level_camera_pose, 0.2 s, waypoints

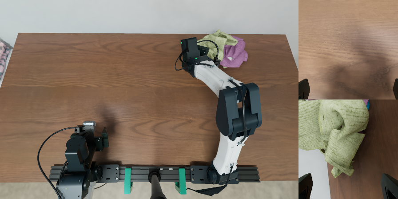R 267 685 466, 53 60 59, -13 75 -64, 75. L -227 707 111, -5 65 76, 100 3 4, 92. Camera 792, 1 94 34, 100 -1 0
R567671367553560559487575436075 L443677278495565576600503504092

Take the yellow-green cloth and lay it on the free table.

R573674375548570553472570434070 L443677278495564576600503504092
